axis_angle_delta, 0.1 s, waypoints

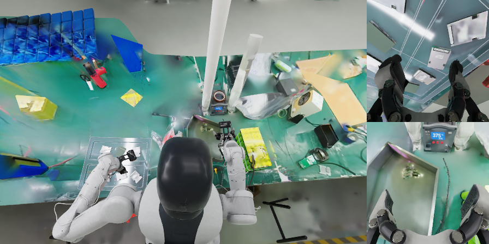R 458 -247 204, 81 11 -58, 14 -99 1, 120. L 215 402 102, 12 -3 -99, -85 -52 -9, 75. Camera 2 -17 1330, 41 2 -91, 4 -100 -1

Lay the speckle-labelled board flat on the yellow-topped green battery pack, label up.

left position: -2.2 0.9 -1.7; rotation: 0.51 0.59 -0.63 9.9; gripper: 7.4
